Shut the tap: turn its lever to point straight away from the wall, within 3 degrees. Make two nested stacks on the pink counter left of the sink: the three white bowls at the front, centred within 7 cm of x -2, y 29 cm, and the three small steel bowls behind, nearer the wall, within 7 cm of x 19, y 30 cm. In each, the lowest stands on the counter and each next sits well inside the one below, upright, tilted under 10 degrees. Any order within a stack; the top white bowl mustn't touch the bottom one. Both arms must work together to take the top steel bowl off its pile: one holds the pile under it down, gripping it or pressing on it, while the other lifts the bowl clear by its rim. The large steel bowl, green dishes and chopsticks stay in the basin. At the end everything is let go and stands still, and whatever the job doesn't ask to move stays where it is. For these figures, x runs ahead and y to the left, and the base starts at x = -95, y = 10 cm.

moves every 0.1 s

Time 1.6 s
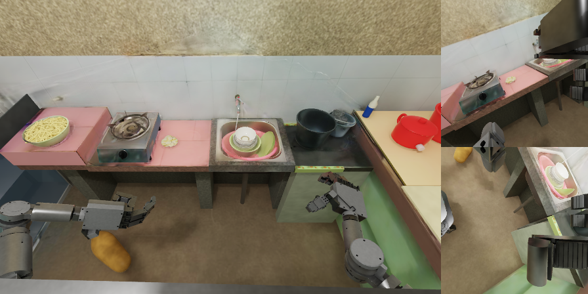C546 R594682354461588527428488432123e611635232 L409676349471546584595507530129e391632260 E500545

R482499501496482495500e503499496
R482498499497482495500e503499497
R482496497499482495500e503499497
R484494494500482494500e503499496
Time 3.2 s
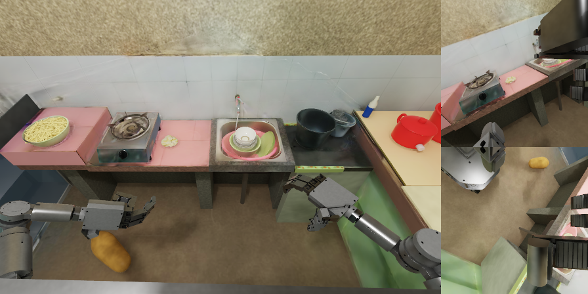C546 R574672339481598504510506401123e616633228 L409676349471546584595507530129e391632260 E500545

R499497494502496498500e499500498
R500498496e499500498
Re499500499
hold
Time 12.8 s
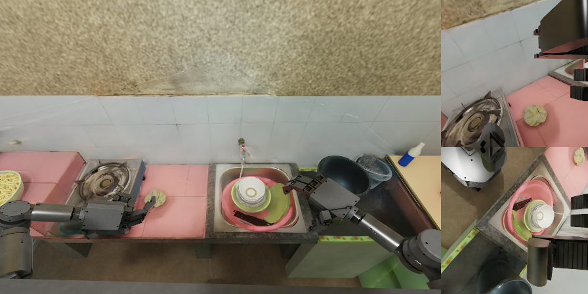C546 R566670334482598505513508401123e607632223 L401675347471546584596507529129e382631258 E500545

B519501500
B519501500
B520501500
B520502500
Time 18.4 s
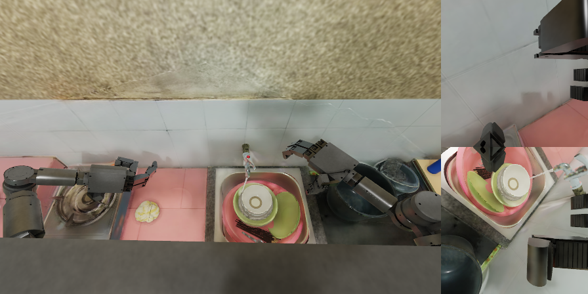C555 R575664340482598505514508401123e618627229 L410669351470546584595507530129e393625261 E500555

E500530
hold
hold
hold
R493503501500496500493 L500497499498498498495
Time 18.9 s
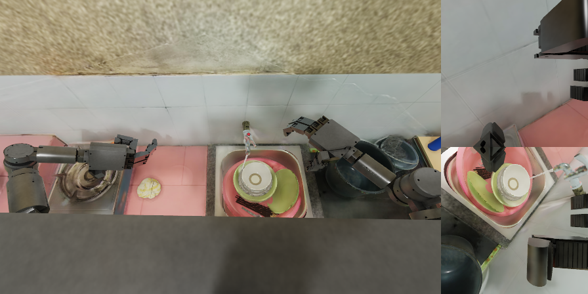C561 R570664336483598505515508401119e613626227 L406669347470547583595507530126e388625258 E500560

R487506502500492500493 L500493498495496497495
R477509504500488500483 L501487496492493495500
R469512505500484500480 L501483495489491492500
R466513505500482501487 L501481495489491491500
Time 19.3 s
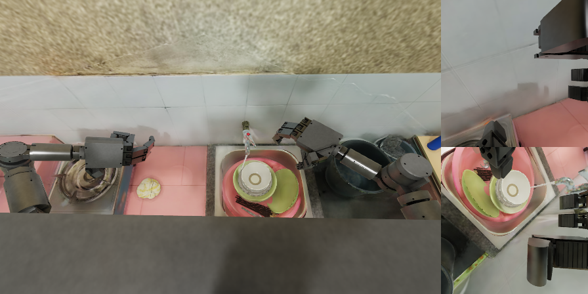C561 R560670338483598501534507406080e614626238 L406664344466562571591504541123e391625258 E500560

R465513505500482501481 L501481495489491492500
R469509505500487501496 L501481495488490492500
R471505506500491501492 L501481495488490492500
R477502505500496500500 L501481495489490492500e500499502
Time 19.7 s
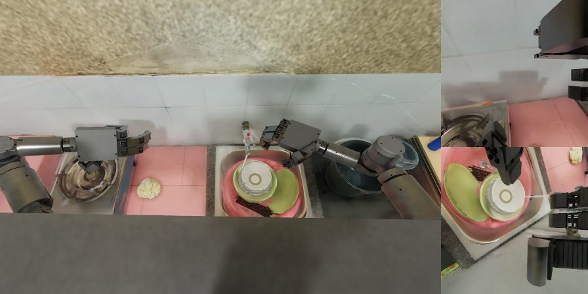C561 R547673340482598498550508414061e611624252 L406656341465579551584502554123e395625261 E500560

R483499503 L501481495489490491500e497500501
R487500501 L500481495489491492500
R489500501 L500480495489491492500
R489500501 L500480496489490492500
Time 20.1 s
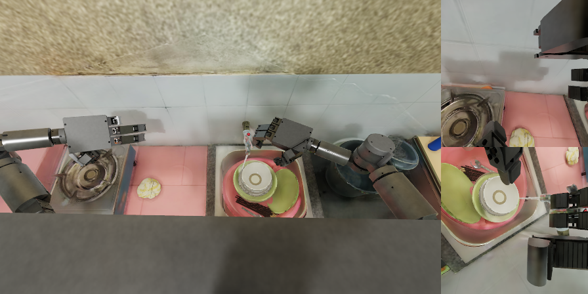C561 R542673341482598499550508414061e608624254 L406648339470590530575503566123e396624263 E500560

R490500500 L500481495488490492500e498499503
R490500500 L501482495488490492500e495499501
R490500501 L500482496489490492500
R492500501 L500481495489490492500
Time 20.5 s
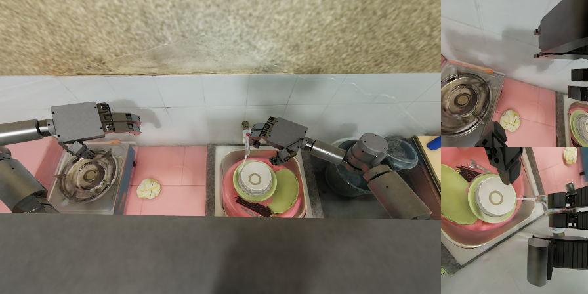C561 R538673342482598499550508414058e606624254 L407640336479597507565508576123e396623266 E500560

R495500500 L500481495489490492500
R498500499 L501481495488490492500e495498503
R499501500 L501481495488490492500e492499501
L499482496489491492500
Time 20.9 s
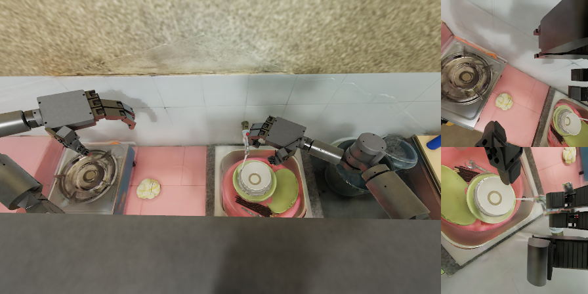C561 R537672342482598499550508414057e605624254 L407631333492599486554516583123e395622268 E500560

L499482496489490492500
R500501499 L500482495489490492500
L501482495488490492500e490499500
L500486496491493494500e486501496
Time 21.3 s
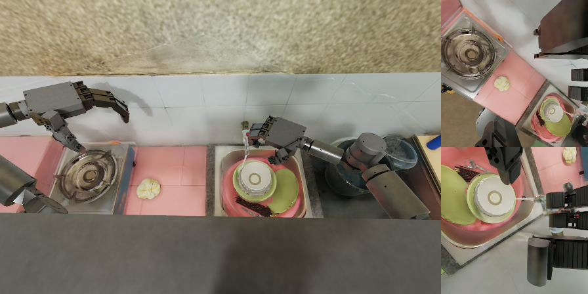C561 R537672342482598499550508414057e605624254 L407623332508595468544525586123e394621271 E500560

L499492498495496497500
L500496499498498499500
hold
hold
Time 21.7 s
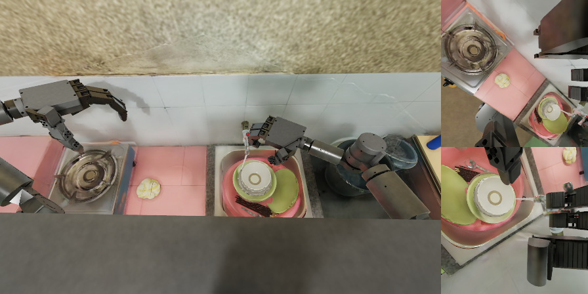C561 R537672342482598499550508414057e605624254 L407622331510593465542528587123e393621270 E500560

hold
R504500497
R509499496
R513496492500500501494
R516494489501500501492
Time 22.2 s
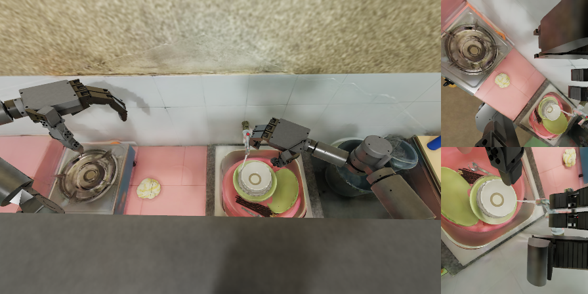C561 R540671339481598499550509414055e607625250 L407622331510593465542528587123e393621270 E500560

R510486482503502502488
R502477477504504504489
R498475473504505504492
R495473472505506504487
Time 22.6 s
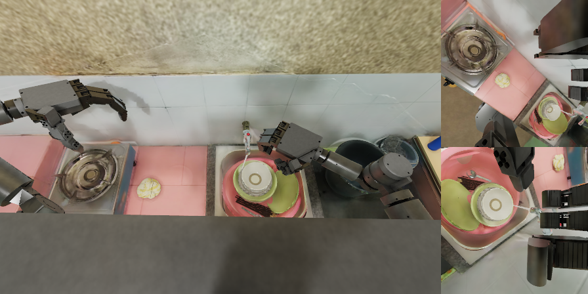C561 R541661329476597507544517412024e609627235 L407622331510593465542528587123e393621270 E500560

R496479479504504504496
R498487486503503503495
R499494493
R500499498
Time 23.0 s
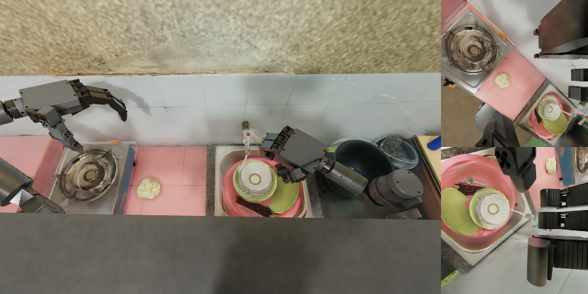C561 R540657323473596511541522411018e607628225 L407622331510593465542528587123e393621270 E500560

hold
hold
R500506500e501507501 L500507500e500507500
R500514500e501514501 L500515500e500514500
R500518500e500518501 L500518500e500518500
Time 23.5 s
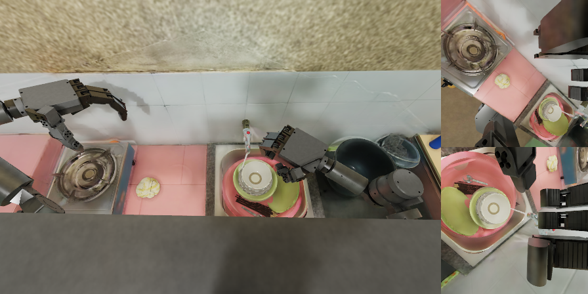C561 R540658325473596511540522411018e607629227 L407623334510593466542527586123e393622273 E500560

R500517500e500518501 L500517500e500518500
R500518500e500517501 L500517500e500517500
R500518500e500517501 L500518500e500517500
R500517500e500518501 L500518500e500518500
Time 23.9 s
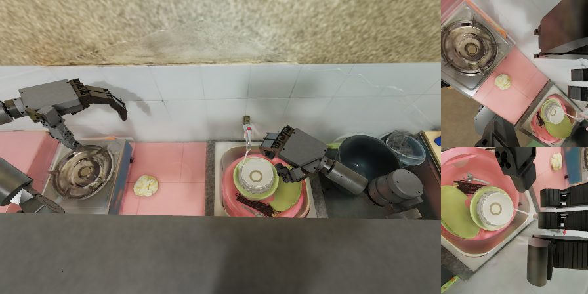C560 R541655326473596511540522411018e608626228 L408620334510593466542527587123e394619273 E500560

R500517500e500518501 L499518500e500518500
R500518500e500518501 L500517500e500518500
R500518500e500518501 L500517500e500518500
R500518500e500517501 L500518500e500518500
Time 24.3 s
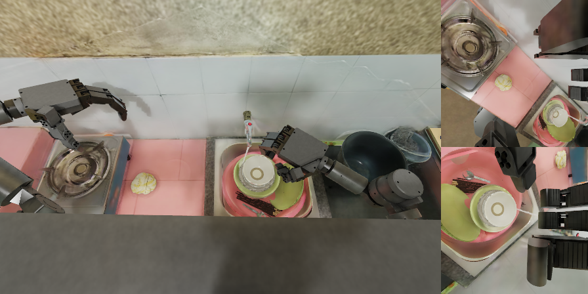C561 R542653324473596511541522411018e610625227 L409619331510593466541527587123e395618270 E500560

R500517500e500517501 L500518500e500517500
R500517500e500518501 L500517500e500517500
R500518500e499518500 L500517500e500518500
R500518500e499518501 L500518500e500518500
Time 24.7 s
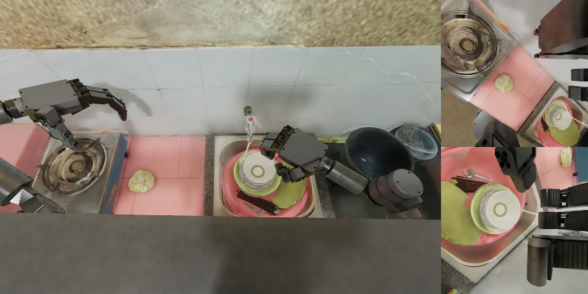C561 R546659326473596511540522411018e614630228 L413624333510593466541527587123e399623272 E500560

R500517500e500517501 L500518500e500518500
R500518500e500517501 L500518500e500518500
R500518500e500518501 L500518500e500518500
R500517500e500518501 L500517500e500518500
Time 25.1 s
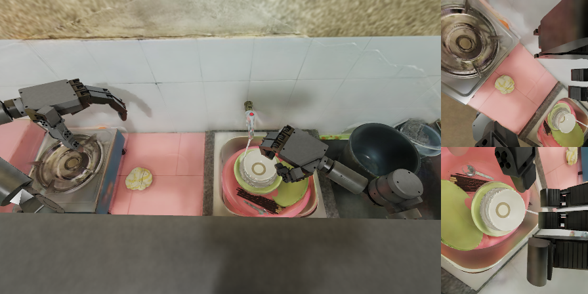C561 R538661322473596511540522411018e605632223 L405626330510593466542527587123e391625269 E500560

R500517500e500517500 L500517500e500517500
R500518500e500517501 L500518500e500517500
R500518500e500518501 L500518500e500518500
R500517500e500518500 L500517500e500518500
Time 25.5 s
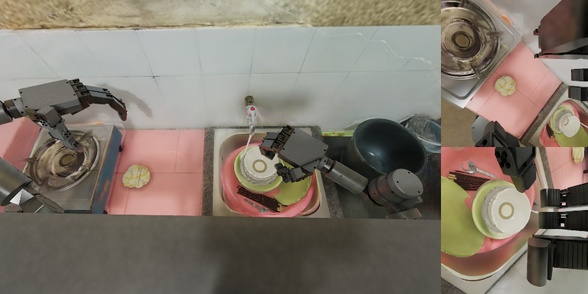C561 R537659328473596511540522411018e604630229 L405624336510593466542527586123e390623276 E500560

R500518500e500518500 L500517500e500517500
R500518500e500517500 L500518500e500518500
R500517500e500517500 L500518500e500518500
R500517500e500517500 L500517500e500518500
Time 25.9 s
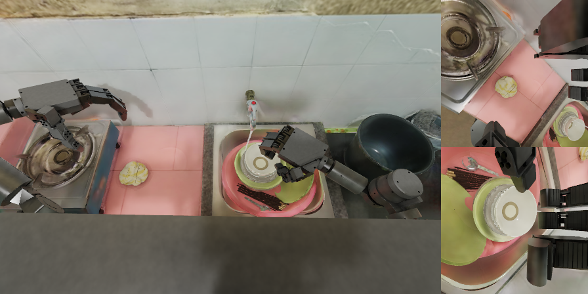C561 R542658324473596511540522411018e610630226 L409623332510593466542527587123e395623271 E500560

R500518500e500518500 L500517500e500518500
R500518500e500518500 L500518500e500518500
R500517500e500517500 L501518500e501518499
R500517500e500517500 L500517500e501517500
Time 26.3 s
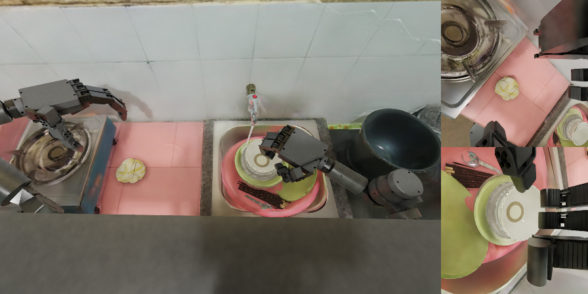C561 R540657324473596511540522411018e608627226 L407622332510593466542527587123e393620271 E500560

R500512499e500512500 L500511500e500511500
R500506500e500506500 L500506500e500506500
R500502500e500504501 L500503500e500504500
R500503500e500505500 L500503500e500504501
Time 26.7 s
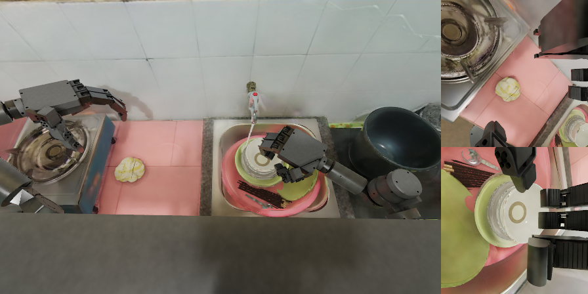C561 R542658323473596511540522411018e609629225 L409623330510594466542527587123e395622269 E500560

R500503500e500506500 L500503500e500505501
R500503500e500504500 L500503500e500504500
R500503500e500503500 L500503500e500503500
R500503500e500504500 L500503500e500504501
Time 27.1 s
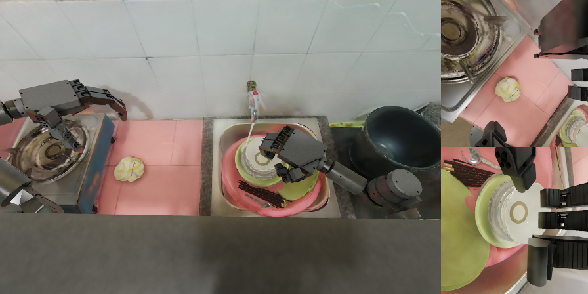C561 R542658323473596511540522411018e609629225 L409623330510594466542527587123e395622269 E500560

R500502499e500505500 L500503500e499505501
R500503500e500506500 L500503500e499505501
R500504500e500505501 L500503500e500504501
R500502500e500504500 L500502500e500503500
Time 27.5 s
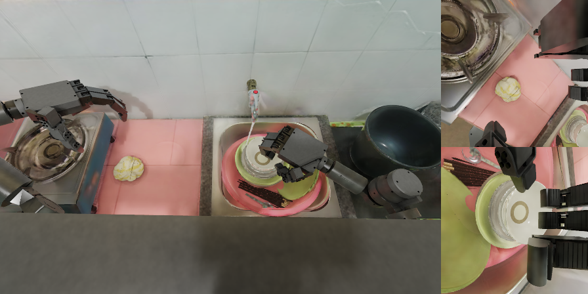C561 R541657323473596511540522411018e608628225 L409622331510593466542527586123e394621270 E500560

R500503500e500505500 L500503500e500504501
R500503500e500506500 L500503500e500505501
R500504500e500504500 L500503500e500504500
R500502500e500503501 L500503500e500503500
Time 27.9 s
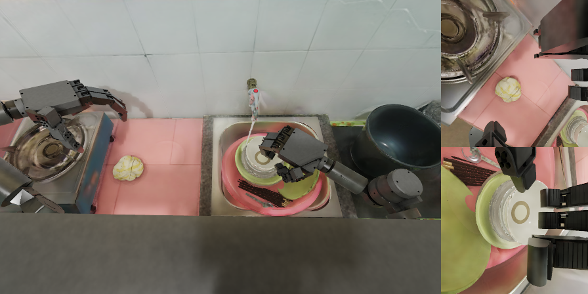C561 R541657323473596512540522411018e608628225 L409622331510593466542527586123e394621270 E500560

R500502500e501504500 L500503500e500504500
Re500504500 Le500503501
Re500504500 Le500503502
Re501504500 Le499503502
Re501504500 Le499503501
Re500504500 Le499503502
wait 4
R499505500
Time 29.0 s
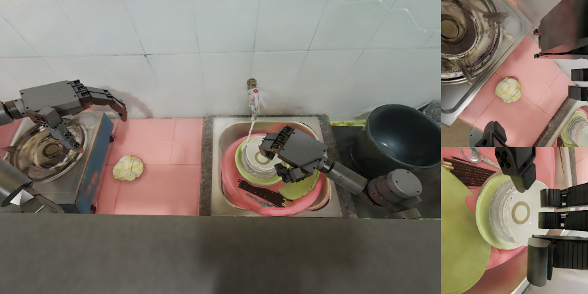C561 R541658323473596511540522411018e608628225 L408623331510594466542527586123e394621270 E500560

R499509500
R498513501
R498517501499500500500
R499516500
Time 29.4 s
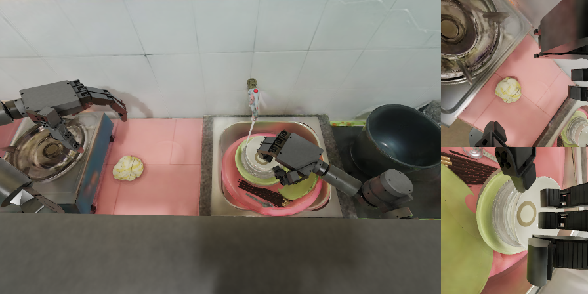C561 R541664323474596511540521411018e606628226 L408623331510594466542527586123e394621270 E500560

R499513500
R499509500
R500506500
R500504500500500500494
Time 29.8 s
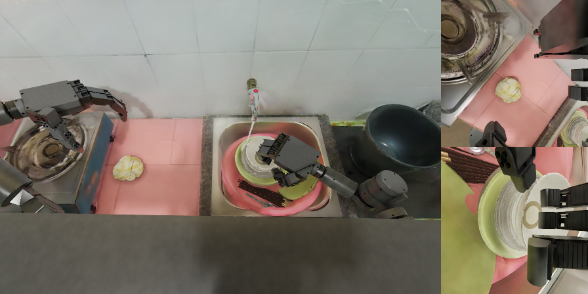C561 R541668323474596511540521411015e605628227 L408623331510594466542527586123e394621270 E500560

R499504500500500500494
R499504500500500500496
R500505500
R500505500
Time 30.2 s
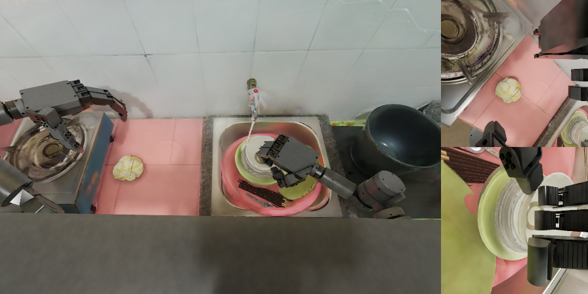C561 R540669323473596511540521411002e604628227 L408623331510594466542527586123e394621270 E500560

R499504500
R499502500
hold
R500498500
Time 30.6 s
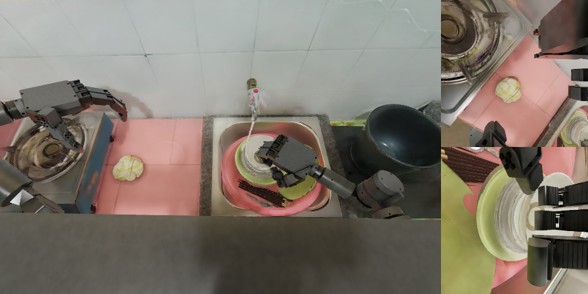C561 R540669323473596511540521411002e604628228 L408623331510594466542527586123e394621270 E500560

R501496500
R500487500
R499479500
R501474500
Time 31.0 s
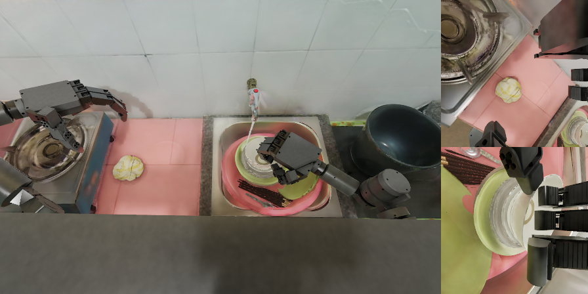C561 R540662323473596511540521411002e606628226 L408623331510594466542527586123e394621270 E500560

R501470500
R501477501
R501486501501500499496
R500493500
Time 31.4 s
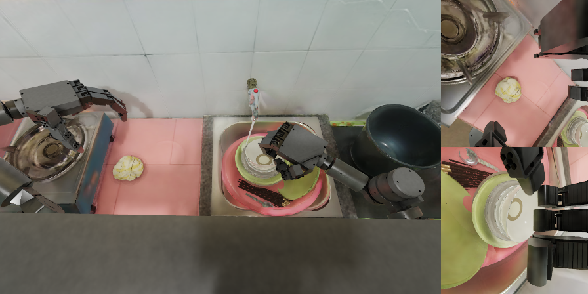C561 R540653323473596511540522411000e610628225 L408623331510594466542527586123e394621270 E500560

R500499500
hold
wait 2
R501502500500500500514
R501505500500500500510
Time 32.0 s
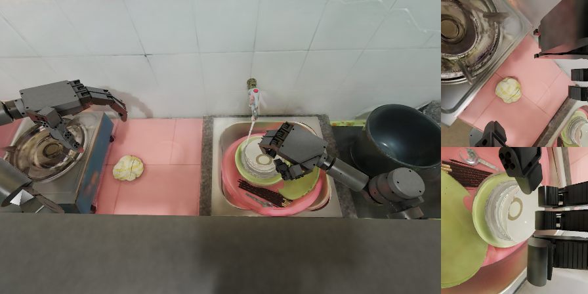C561 R540654323474596511540521411007e610628225 L408623331510594466542527586123e394621270 E500560

R500509500500500500514
R500513500499500501510
R500514500499500501505
R499515499
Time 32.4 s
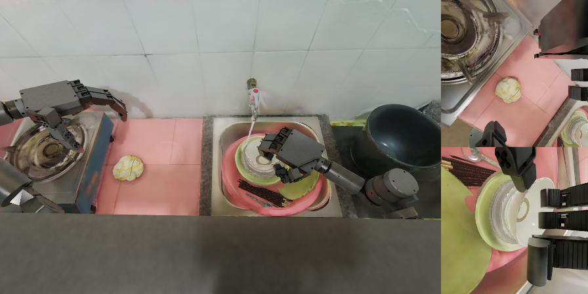C561 R541660323474596511540521411018e608628225 L408623331510594466542527586123e394621270 E500560

R499512499
R500508500
R500505500500500500494
R499504500500500500494
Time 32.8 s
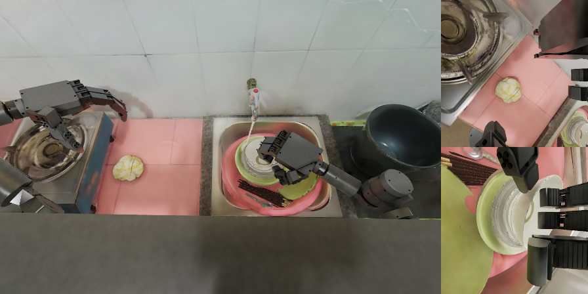C561 R541663323474596510540521411014e607628226 L408623331510594466542527586123e394621270 E500560

R499505500500500500496
R499505500
R500504500
R500504500500500500496
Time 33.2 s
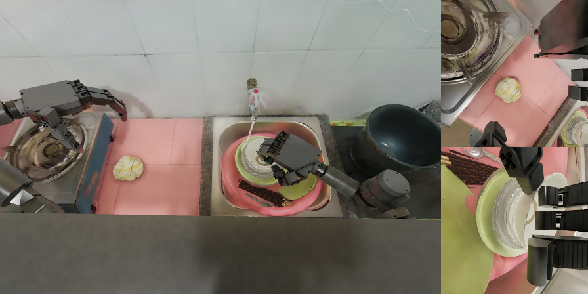C561 R540665323474596510540521411002e606628226 L408623331510594466542527586123e394621270 E500560

R499502500
hold
R500498500
R500495500
